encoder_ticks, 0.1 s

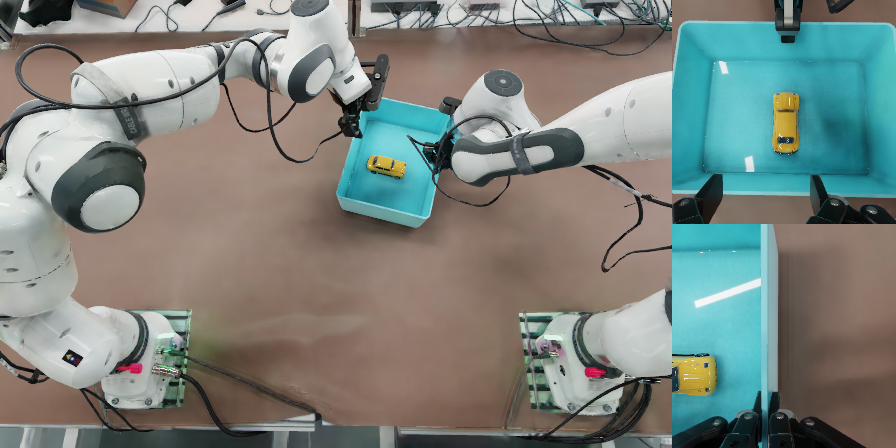R joints 15 13 18 -136 1 154 47, 436 -220 90, 3 14 -99, -26 -96 -14, 5. L joints -30 33 -16 -89 -8 131 66, 508 -17 194, -4 -30 -95, -97 25 -4, 70. Camera -65 20 1048, 34 3 -94, 1 -100 -3
2219,2195,2249,505,2059,3802,2580,5,1712,2419,1867,1030,1957,3541,2802,70

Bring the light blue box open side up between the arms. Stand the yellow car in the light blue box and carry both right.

2191,2110,2258,473,2102,3759,2529,0,1760,2331,1854,961,1915,3492,2841,70
